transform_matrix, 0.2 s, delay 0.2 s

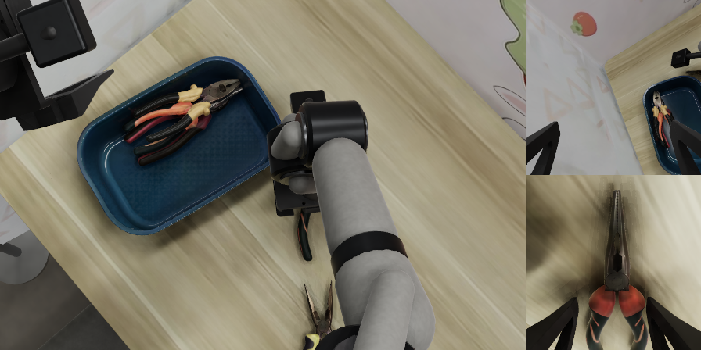R 391 45 16, -5 -6 -100, 82 -58 -1, 55. L 279 255 371, 79 2 -61, -30 -85 -43, 89. Camera 218 -56 1017, 14 16 -98, 75 -66 0
right matrix: 0.574 0.817 -0.053 0.391 0.815 -0.577 -0.065 0.045 -0.083 -0.006 -0.997 0.016; gripper: 0.055
left matrix: 0.527 -0.303 0.794 0.279 -0.523 -0.852 0.021 0.255 0.670 -0.426 -0.607 0.371; gripper: 0.089

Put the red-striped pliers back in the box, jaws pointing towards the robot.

right matrix: 0.578 0.815 -0.046 0.391 0.813 -0.579 -0.064 0.045 -0.078 0.000 -0.997 0.017; gripper: 0.000
